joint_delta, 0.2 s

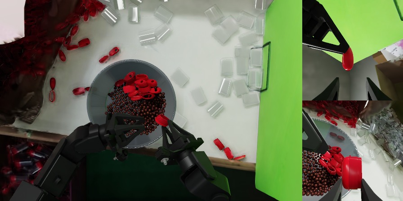R joints -31 2 6 -97 0 46 54, 552 -67 237, 79 45 -43, 62 -61 49, 22. L joints 53 -22 -71 52 -57 49 26, 560 8 220, 24 -95 19, 62 0 -78, 32. Camera 563 -22 1298, 6 0 -100, -2 -100 0

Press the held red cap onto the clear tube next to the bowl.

R500500501500500500500496 L502503502503493498489501
